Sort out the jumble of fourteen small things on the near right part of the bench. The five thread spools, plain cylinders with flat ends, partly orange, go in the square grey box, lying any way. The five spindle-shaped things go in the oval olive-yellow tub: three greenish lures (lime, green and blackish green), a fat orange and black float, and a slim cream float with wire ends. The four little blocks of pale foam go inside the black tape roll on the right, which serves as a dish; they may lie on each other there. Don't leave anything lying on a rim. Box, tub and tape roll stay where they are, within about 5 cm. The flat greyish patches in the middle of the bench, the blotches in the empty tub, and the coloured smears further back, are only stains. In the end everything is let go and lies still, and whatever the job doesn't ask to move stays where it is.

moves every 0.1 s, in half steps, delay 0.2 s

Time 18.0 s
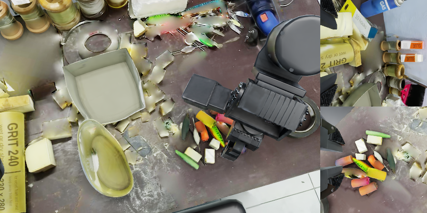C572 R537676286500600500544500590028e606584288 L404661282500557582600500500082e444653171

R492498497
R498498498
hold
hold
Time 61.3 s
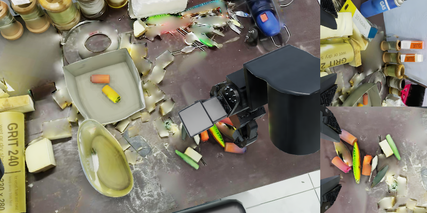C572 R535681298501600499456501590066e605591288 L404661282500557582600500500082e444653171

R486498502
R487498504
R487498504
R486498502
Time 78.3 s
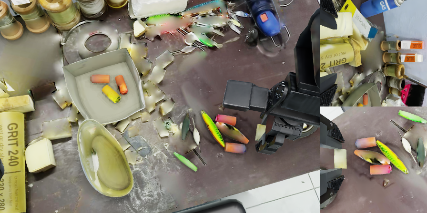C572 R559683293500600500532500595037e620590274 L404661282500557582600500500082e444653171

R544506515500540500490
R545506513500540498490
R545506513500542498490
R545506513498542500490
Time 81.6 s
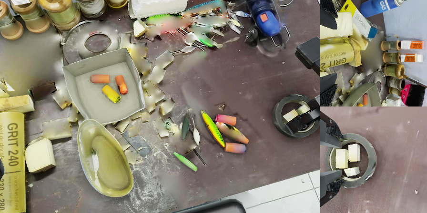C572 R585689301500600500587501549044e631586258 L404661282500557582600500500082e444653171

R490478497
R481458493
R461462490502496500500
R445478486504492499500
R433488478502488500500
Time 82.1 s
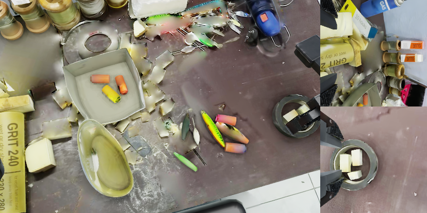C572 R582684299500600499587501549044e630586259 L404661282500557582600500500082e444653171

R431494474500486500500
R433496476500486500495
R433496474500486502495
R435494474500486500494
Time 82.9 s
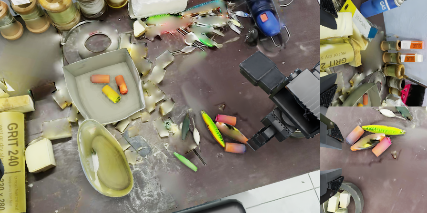C572 R555682290500600500578500563038e623591270 L404661282500557582600500500082e444653171

R435494476500486500500e462532535
R431496476500486502495
R433494478500486502500
R435496474500486500495
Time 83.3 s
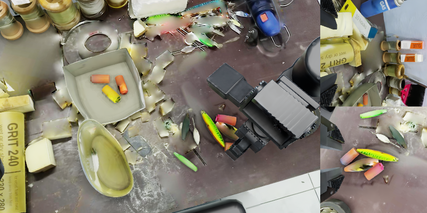C572 R542681286500600500571500570033e615597278 L404661282500557582600500500082e444653171

R437496476500486500500
R439496477500488500500
R448496482502490500500e450490535
R462498486500492500500e461480531
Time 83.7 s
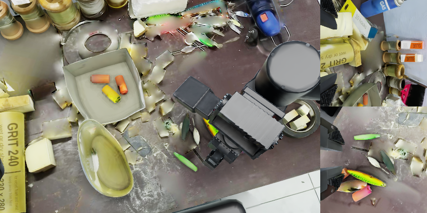C572 R528680280500600500564500576029e605600286 L404661282500557582600500500082e444653171

R471496492
R475498492
R479498495502498500500
R483498493e477476517
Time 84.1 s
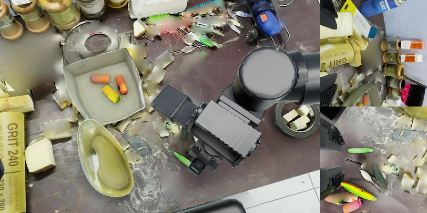C572 R521680278500600499562501579029e597598291 L404661282500557582600500500082e444653171

R488500496e481468517
R492498499
R492498497
R490498497
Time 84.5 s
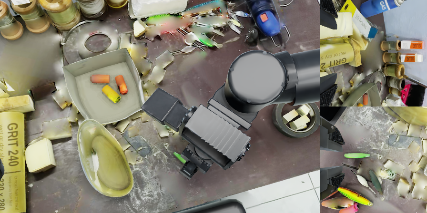C572 R518680277500600500561500579029e593595293 L404661282500557582600500500082e444653171

R490498497e482480510
R490498497e482476512
R496498499
hold
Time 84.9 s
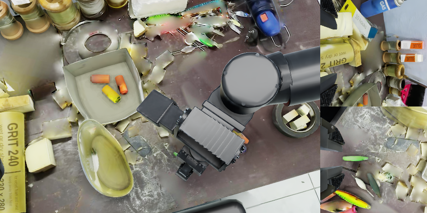C572 R516680276499600500561500579029e592594294 L404661282500557582600500500082e444653171

hold
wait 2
R484516510
R469532520500498500500
R477548519
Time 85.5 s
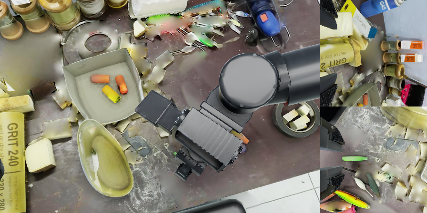C572 R514681277499600500561500579029e589593295 L404661282500557582600500500082e444653171

R490554511
R502548502
R502538498
R502528500
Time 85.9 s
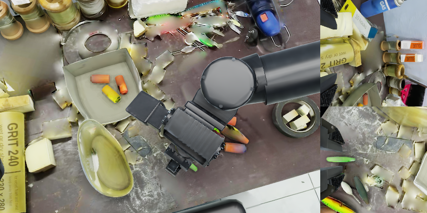C572 R511690279499600500560500580029e585597296 L404661282500557582600500500082e444653171

R502524500
R502514500500500500471
R502506498498500498471
R502502500500500500479
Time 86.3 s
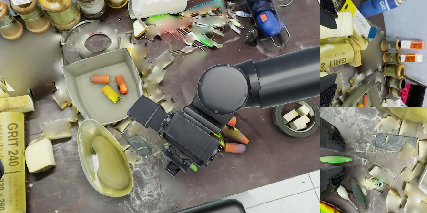C572 R511694279499600500560500580021e584599296 L404661282500557582600500500082e444653171

R503502505500500500489
R504502503500500498489
R504502503500502498489
R504484503
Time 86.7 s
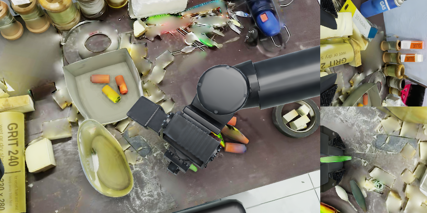C572 R511694279500600500560501580012e584599296 L404661282500557582600500500082e444653171

R504468503
R501436506
R499414506
R497442510
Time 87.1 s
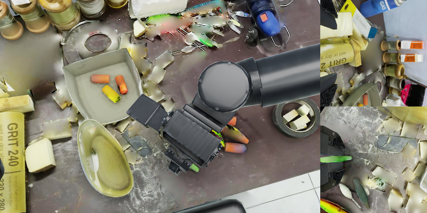C572 R512688278501600498561501579012e584597296 L404661282500557582600500500082e444653171

R497480508
hold
hold
R486478500498488502490
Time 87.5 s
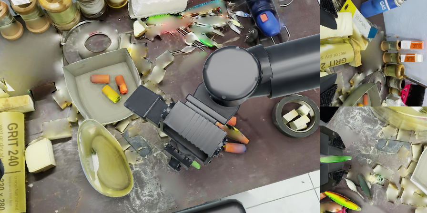C572 R511681279500600500561500579012e584592297 L404661282500557582600500500082e444653171

R472460496496478501490
R461458502497470504490
R463468503495466505490
R465474501493464505490
R464476501493464505490
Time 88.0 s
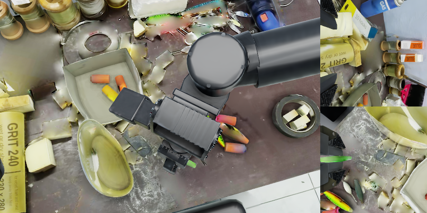C572 R506674277499600495543505590012e577589299 L404661282500557582600500500082e444653171

R462480500493464507490
R462482500495464507490
R462484498493466507490
R458486494493464507490
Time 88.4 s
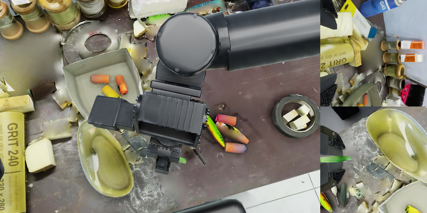C572 R499670277497599490517511598012e567588301 L404661282500557582600500500082e444653171

R458488496493466509490e452512499
R457488492492464511490e456508498
R458486494495464509490
R457488488493464509490
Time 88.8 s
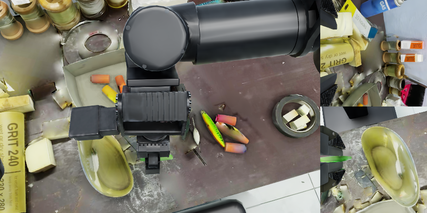C572 R492668276495599484490515598012e558590301 L404661282500557582600500500082e444653171

R459488490492462511490
R461488488494460511490
R458488484494458513490
R460490482494458513490e494434501
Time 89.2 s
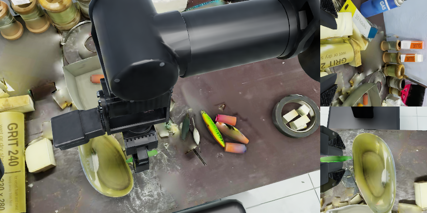C572 R482666275492597477462518591012e554585300 L404661282500557582600500500082e444653171

R469496489495460509490e494440499
R472500500497464510490
R484502496497480506490
R486502498499486504490
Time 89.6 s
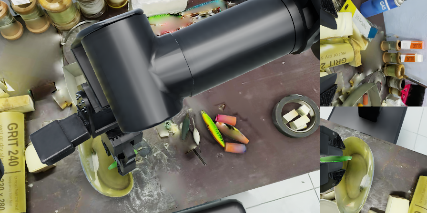C572 R475665273491595471439517577012e553578300 L404661282500557582600500500082e444653171

R478500497499486506490
R478500497497486506490
R482500497497488504490
R490500501500494502490
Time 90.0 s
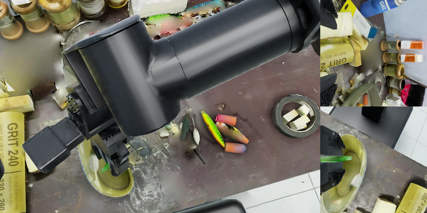C572 R471665272490595469431516570012e552577300 L404661282500557582600500500082e444653171

R492500501
R490500501500498500490
R488500498
R488500500e492516499
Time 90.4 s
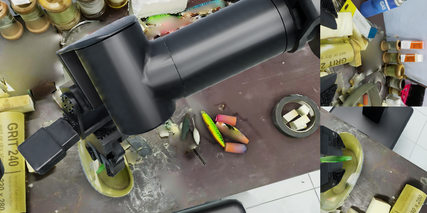C572 R469665271490594469428515568012e550577300 L404661282500557582600500500082e444653171

R488500500500498502490e494518499
R491500495
R494500497
hold
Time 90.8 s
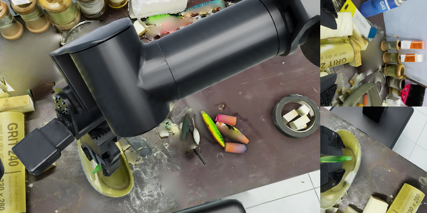C572 R468665271490594469428515567012e549578300 L404661282500557582600500500082e444653171

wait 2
R494520501
R494542501
R500562500
R502566500
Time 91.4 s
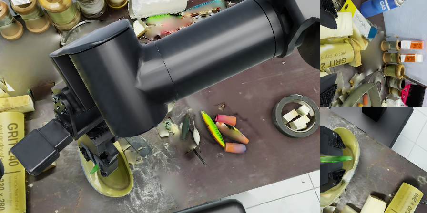C572 R466668272489594469427514567012e548581300 L404661282500557582600500500082e444653171

R502562498
R502552498e499546496
R504540501e501544496
R503532496
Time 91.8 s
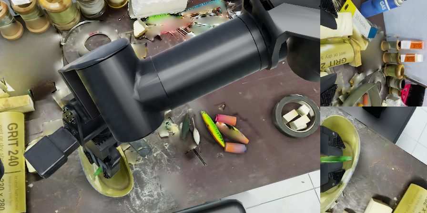C572 R466681272490594469427514567012e547588299 L404661282500557582600500500082e444653171

R500524500
R502522500
R502520500
R502514500
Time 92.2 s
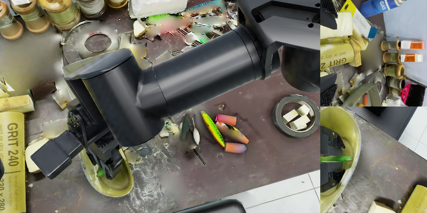C572 R466685272489594468427514567012e547593299 L404661282500557582600500500082e444653171

R502512500
R500512500e501522496
R502514500e501524496
R501512496
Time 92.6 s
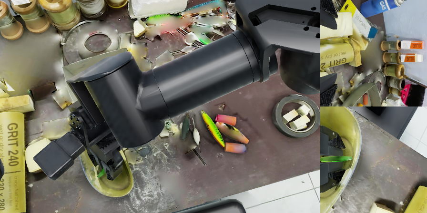C572 R466688272490595469427514567012e547595298 L404661282500557582600500500082e444653171

R502508502
R502504502
hold
hold
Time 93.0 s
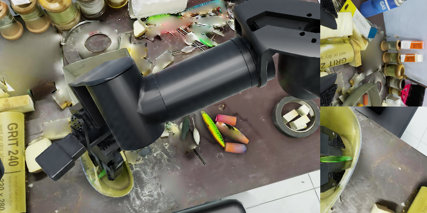C572 R466689271489594468427514567012e548597298 L404661282500557582600500500082e444653171

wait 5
R500500500500500500514
R500500500500500500508
R500500500500500500506
hold
hold
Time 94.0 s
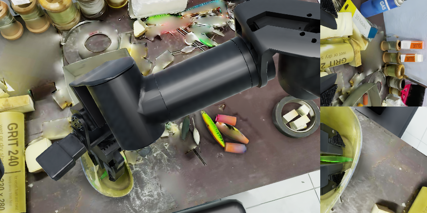C572 R466689272490594468427515567019e548597298 L404661282500557582600500500082e444653171

hold
R500468500
R500436500
R503406507510490503500
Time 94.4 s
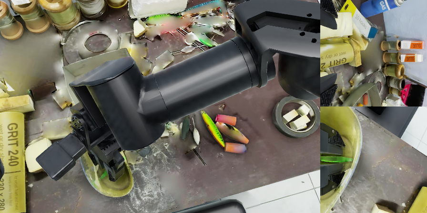C572 R467686271490594468428515567019e548593299 L404661282500557582600500500082e444653171

R513396510518482505500
R534422515521476505500e533444509
R550452519523472505500e547456507
R564484518524472502500
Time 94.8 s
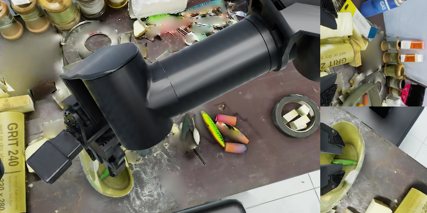C572 R470670274490597477421506560019e552585300 L404661282500557582600500500082e444653171

R566496520526470500500
R570506520524470500500
R571508523525472498500
R572510521523472495500
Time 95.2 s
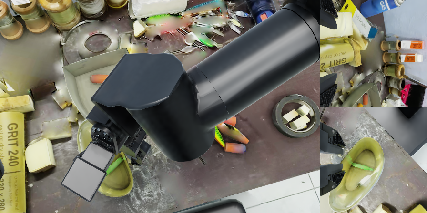C572 R482669279492599493410495543019e562576301 L404661282500557582600500500082e444653171

R570510520523470495500e544468492
R571510523523472495505e540470492
R574514519523472493505
R572516521524472491505
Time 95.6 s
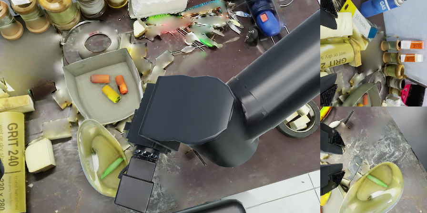C572 R496671285493599509403491523019e570568299 L404661282500557582600500500082e444653171

R574518521522472489500
R568518520522474489500
R560518517518480488500
R547516511514484490500
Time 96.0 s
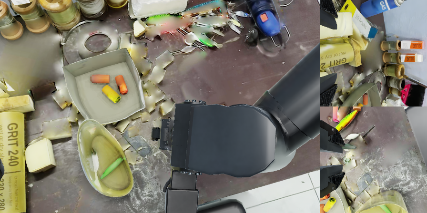C572 R510674290495596526400495500024e573560297 L404661282500557582600500500082e444653171

R537512512509490493500
R531512509507494497500e506498499
R525510508505494497500e508502499
R524510504
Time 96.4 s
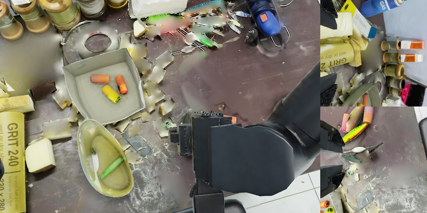C572 R515676293496595532400498493024e572557296 L404661282500557582600500500082e444653171

R516506502502498498500
R510504503
R510506501
R510506503
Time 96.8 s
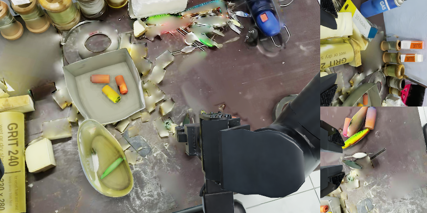C572 R519678294497594533400499492024e573558296 L404661282500557582600500500082e444653171

R510506503
R510506503502498498500
R506502503
hold
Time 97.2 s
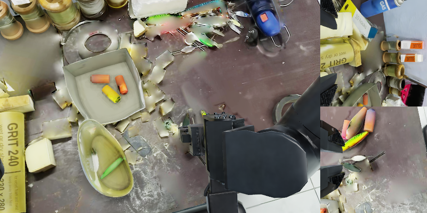C572 R521679294497594534400500491024e573558296 L404661282500557582600500500082e444653171

hold
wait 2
R499522492500494500500
R498542484500488500500
R506554485498490498500
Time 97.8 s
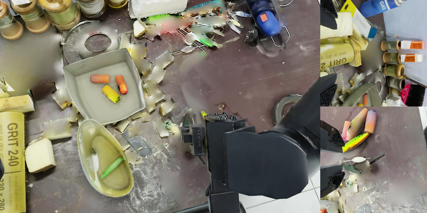C572 R520680294496594535401499489024e571559297 L404661282500557582600500500082e444653171

R507552495
R504544501
R502536500
R502526500e503530507
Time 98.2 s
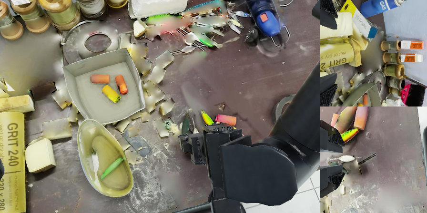C572 R521690292495594534401500484024e567565299 L404661282500557582600500500082e444653171

R502522500e509526505
R504514501500500500476
R502506500500500500476
R502500502500500500483
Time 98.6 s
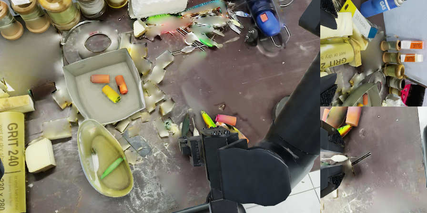C572 R521694292494594534401500483015e566570300 L404661282500557582600500500082e444653171

R502502502500500500488
R502502502500500500488
R502502502500500500488
R502484502
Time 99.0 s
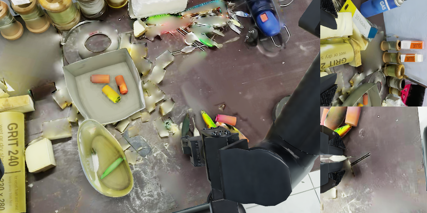C572 R521694292494594534401500483013e567569300 L404661282500557582600500500082e444653171

R502466502
R500436500
R496414499
R494440501
R493476503
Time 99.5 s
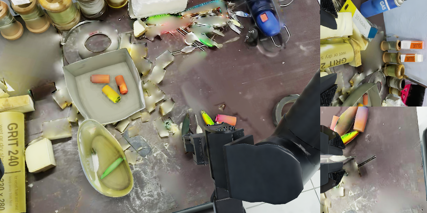C572 R522683292495594533401501484013e570563298 L404661282500557582600500500082e444653171

hold
hold
hold
R481482495496504501490
